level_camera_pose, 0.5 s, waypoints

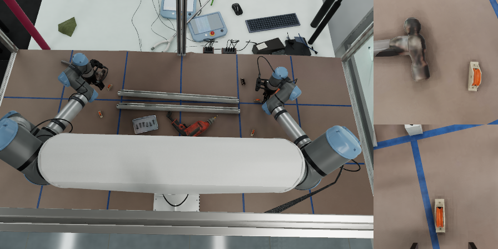R 545 1547 795, 0 100 0, 21 1 98, 62. L -571 1524 862, -2 100 2, 89 2 -45, 88. Camera 1598, 2 93 36, 100 -2 0
R636887449500600500521501598062 L357881465498600502589502455088

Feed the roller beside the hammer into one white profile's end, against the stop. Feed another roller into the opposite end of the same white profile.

R636887449500600499521501598062 L372888467500600500588500452088
